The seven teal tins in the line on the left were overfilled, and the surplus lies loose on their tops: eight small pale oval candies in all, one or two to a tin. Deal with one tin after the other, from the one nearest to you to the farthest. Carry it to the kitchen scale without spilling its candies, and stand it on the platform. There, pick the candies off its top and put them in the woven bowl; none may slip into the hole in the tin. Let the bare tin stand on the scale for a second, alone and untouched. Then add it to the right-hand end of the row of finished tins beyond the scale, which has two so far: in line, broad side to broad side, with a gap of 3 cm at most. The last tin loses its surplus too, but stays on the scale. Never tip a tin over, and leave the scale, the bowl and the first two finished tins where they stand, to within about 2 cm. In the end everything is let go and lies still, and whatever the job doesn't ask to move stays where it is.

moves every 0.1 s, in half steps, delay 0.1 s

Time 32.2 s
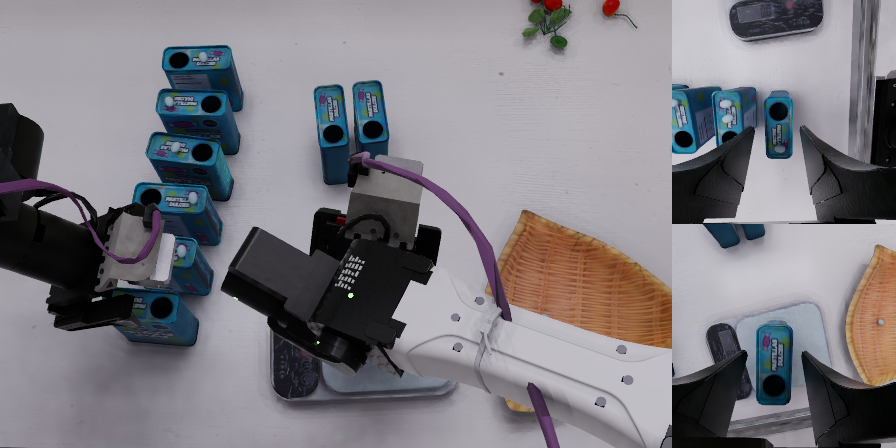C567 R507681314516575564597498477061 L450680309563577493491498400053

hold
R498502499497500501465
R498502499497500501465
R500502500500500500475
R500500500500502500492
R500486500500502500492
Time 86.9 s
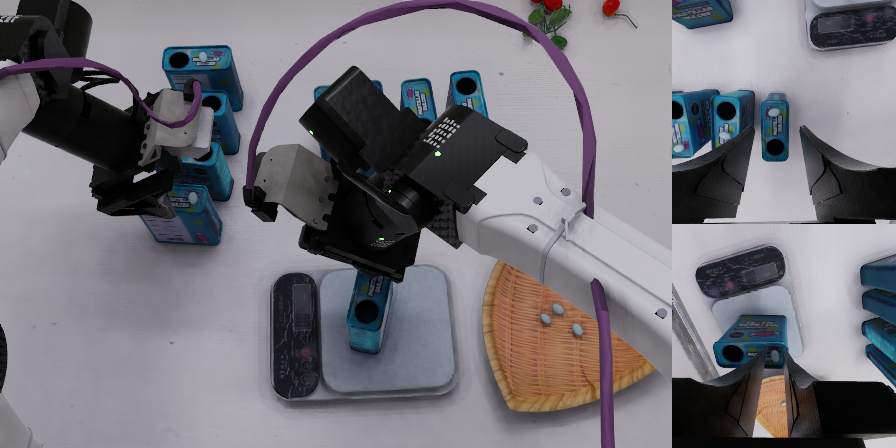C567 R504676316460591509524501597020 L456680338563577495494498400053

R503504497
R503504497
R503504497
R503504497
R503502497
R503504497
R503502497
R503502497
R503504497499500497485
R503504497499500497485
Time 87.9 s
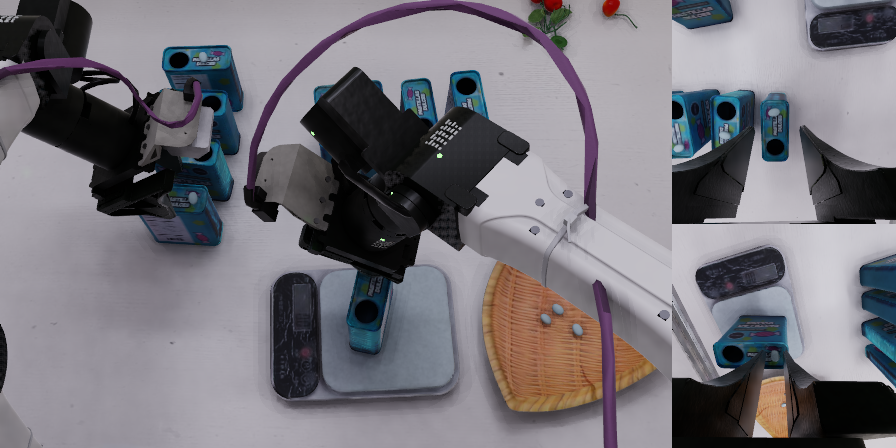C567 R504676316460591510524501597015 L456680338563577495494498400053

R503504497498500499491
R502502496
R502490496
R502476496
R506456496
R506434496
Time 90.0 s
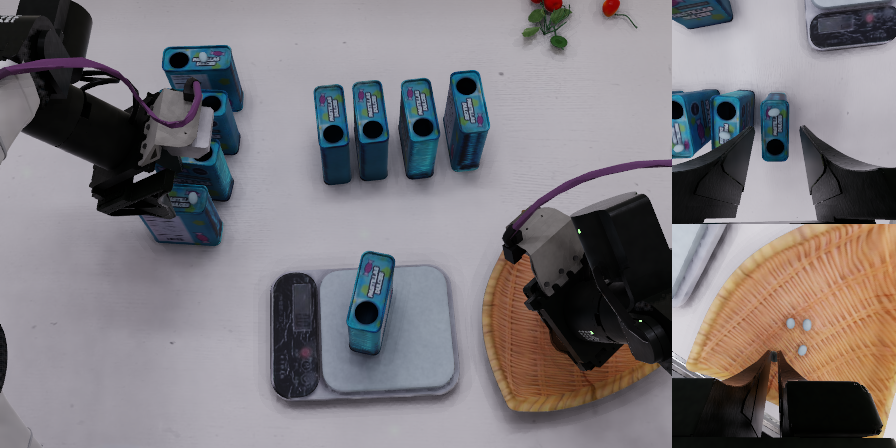C567 R555702303469590529576505565008 L456680338563577495494498400053

R502490545517506501513
R502486540515506500511
R503484538515504500500
R503470538515504500500
R503456537515504500500
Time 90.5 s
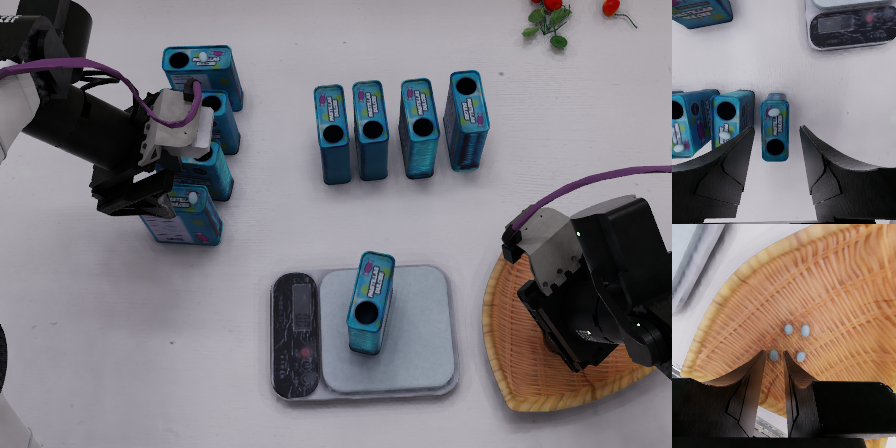C567 R555703304469590530576505565020 L456680338563577495494498400053

R494416539517512501500
R483374543520520500500
R449328552528544501500
R422308546531564503500
R399328534530592502511
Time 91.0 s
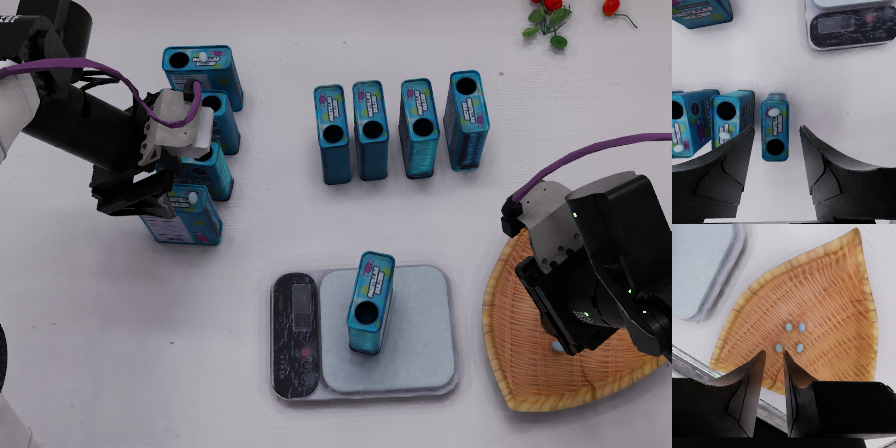C567 R547685307471588539582502557020 L456680338563577495494498400053

R396352532530618502511
R388396535529626500523
R385426541531628499516
R394448542533610499522
R402454544536592503511
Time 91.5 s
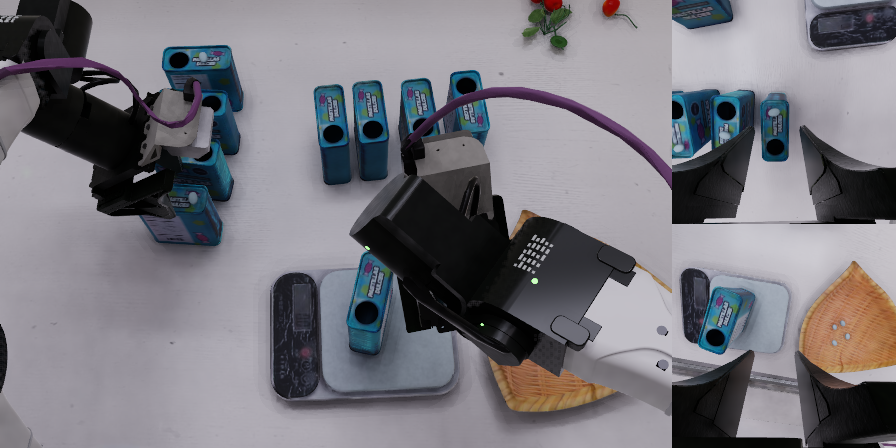C567 R517669308501584554600496505049 L456680338563577495494498400053

R429474541534566507512
R449488536530544507505
R483498529524526504500
R494496528522514501500
R498484530521508503500
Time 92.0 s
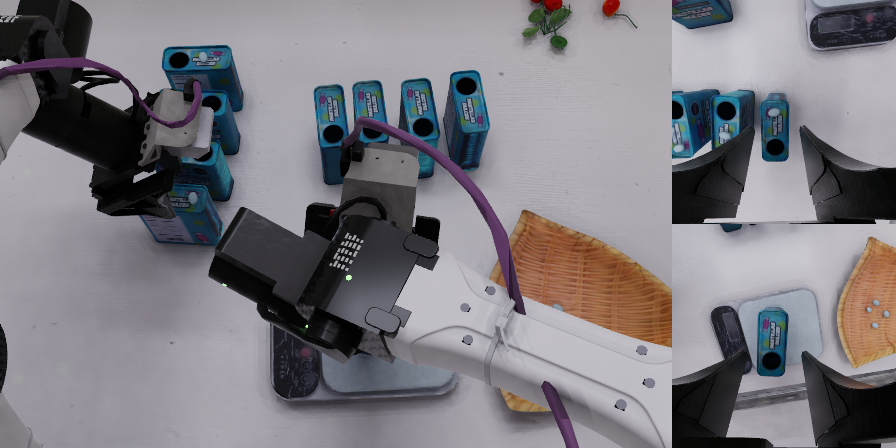C567 R507673310515580557598496479061 L456680338563577495494498400053

R499482528520506500500
R497478527517504501500
R497476527517504501500
R497476527518502499500
R497476527518502499500
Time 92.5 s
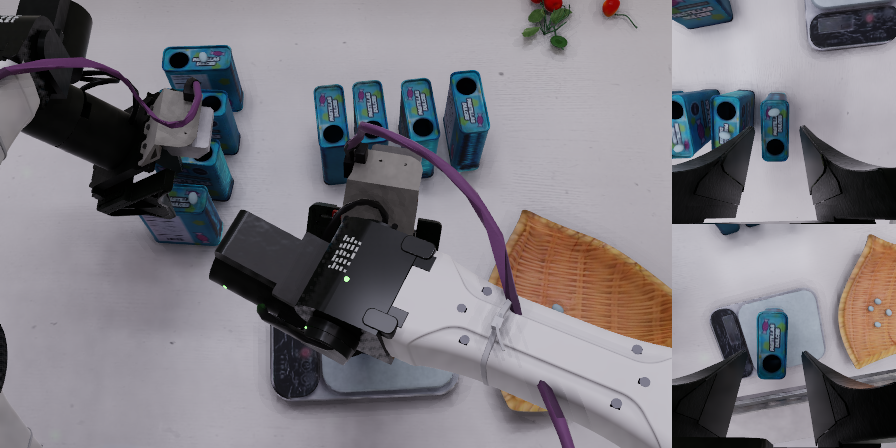C567 R507674310516580558597496478061 L456680338563577495494498400053

R496476524517502501500
R496480520513502501500
R493482515510500502500
R494486508505500502500
R496492505
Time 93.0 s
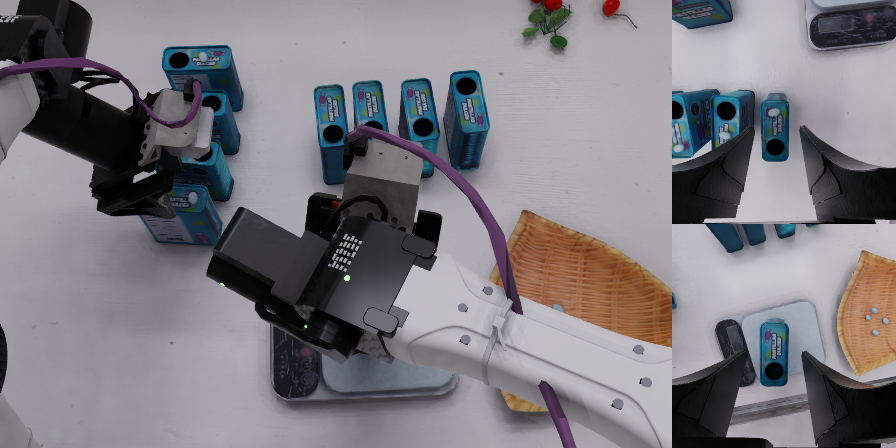C567 R507671313517575563597498476061 L456680338563577495494498400053

R498498499
R499500497
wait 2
R496512500499500502500
R491524500500500504500
R494542499
R502562496
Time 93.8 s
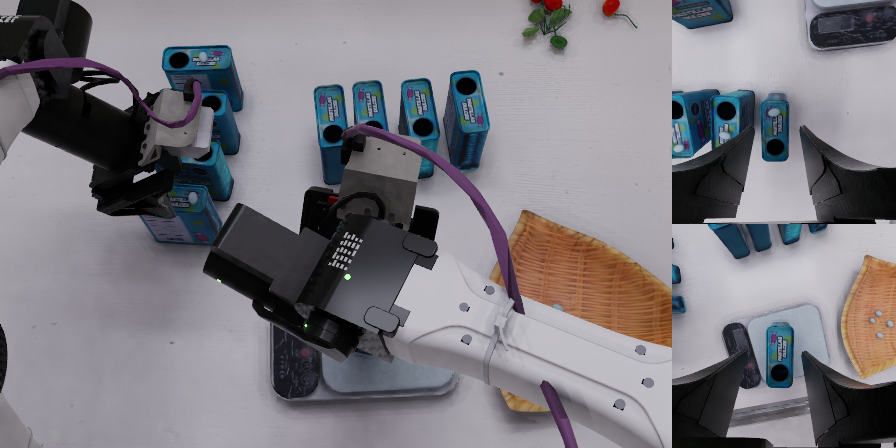C567 R505671314515575565597501476061 L456680338563577495494498400053

R510564491497500497500
R511552490497500497500
R508530492
R508522492
R510516493
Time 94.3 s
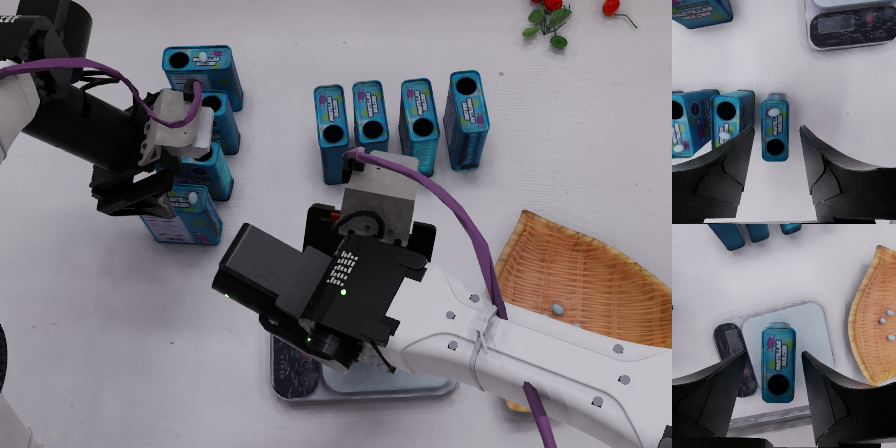C567 R506679314516575564597500477061 L456680338563577495494498400053

R510514493
R512514492
R510510493
R506504496
R501496498
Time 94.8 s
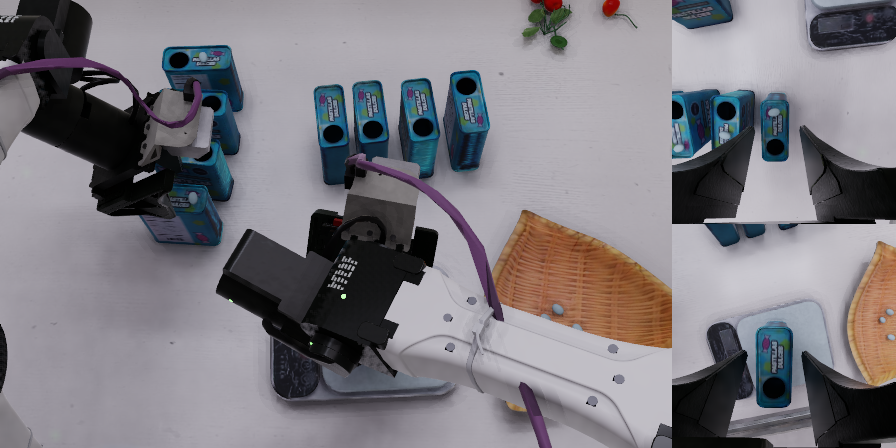C567 R507681313517575564597498477061 L456680338563577495494498400053

R501496498
R501496498
R501496498
R500494500
R498494499
R498494499
R498494499
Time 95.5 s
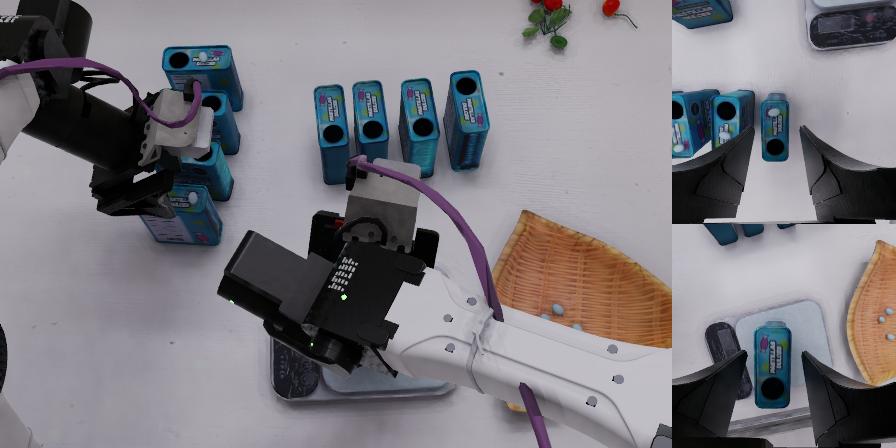C567 R507681313517575564597498476061 L456680338563577495494498400053

R498496499
hold
hold
hold
R500500500498500499465
R500500500498500499465
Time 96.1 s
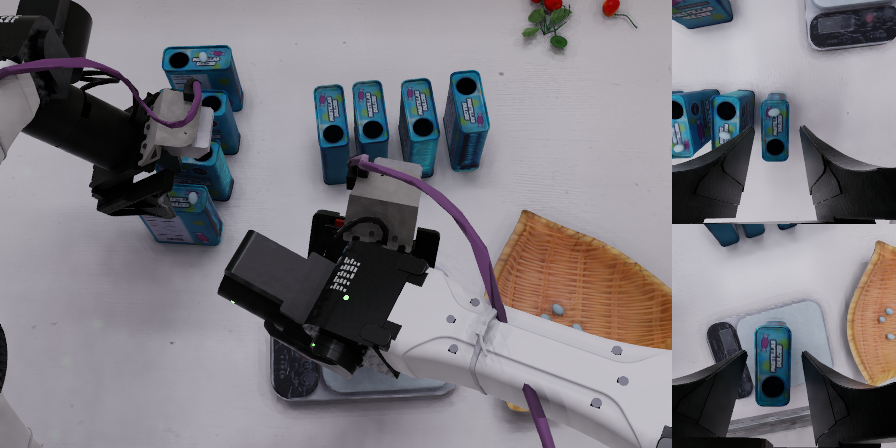C567 R507681313517575564597498476051 L456680338563577495494498400053

R500500500498500499476
R500500500498500499492
R498486499498500499492
R498474499498500499492
R497438501
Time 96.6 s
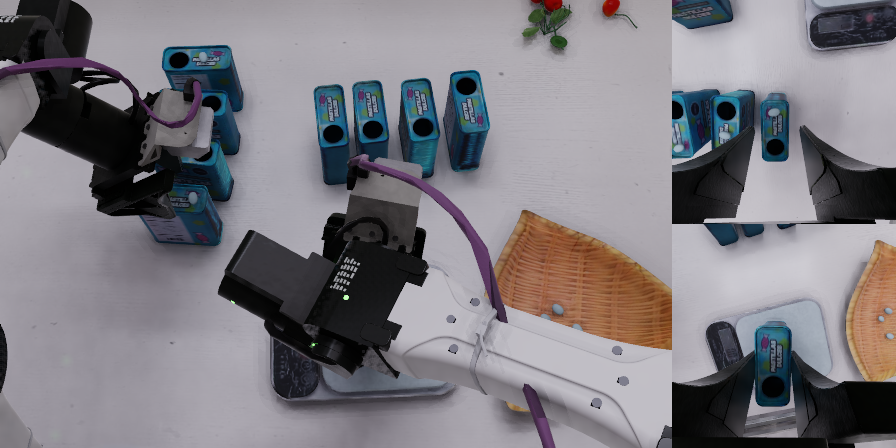C567 R507680312517576563597497476035 L456680338563577495494498400053

R497410503
R513402515500496500490
R533410524500492496490
R572436554497478492490
R602440585499468493490
